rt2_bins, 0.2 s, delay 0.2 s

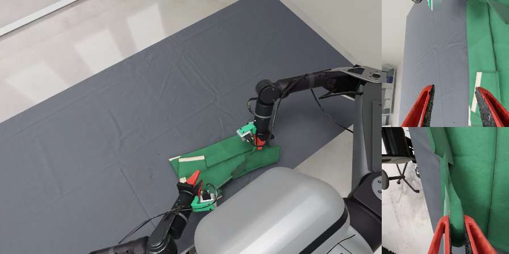R 239 -270 104, -50 32 -81, 79 -22 -57, 11. L 268 4 203, 38 -78 -50, -64 17 -75, 39. Camera 218 67 926, 27 -19 -94, -58 -82 0

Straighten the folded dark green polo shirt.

0 133 127 126 130 134 129 255 128 136 134 128 128 128 150
